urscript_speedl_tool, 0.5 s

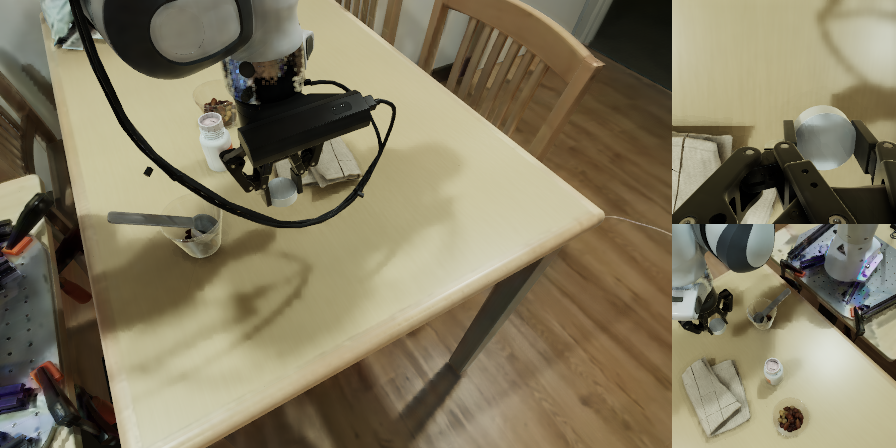R -80 413 390, -1 100 -1, -86 -2 -51, 44. Camera 495, 0 78 62, 100 0 0

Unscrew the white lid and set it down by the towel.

speedl(in_tool([0.016, -0.004, 0.053, -0.01, 0.00, 0.10]), a=5)
rq_move(245)
